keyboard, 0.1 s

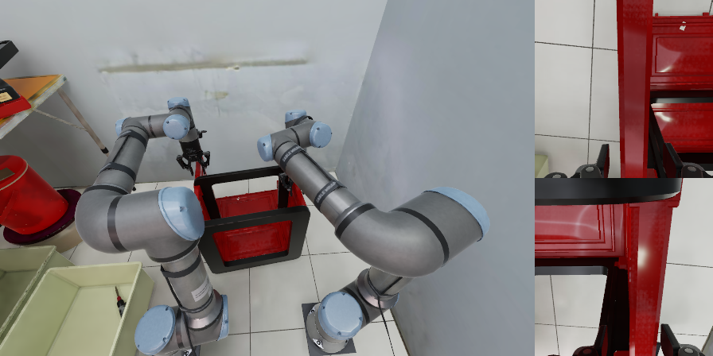R 112 683 559, 7 94 -34, 98 0 18, 49. L -320 684 681, 4 98 -18, 98 0 18, 50. Camera 1062, -1 73 68, 100 1 0

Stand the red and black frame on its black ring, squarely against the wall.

R> f1 s1 x1 L> f1 x1
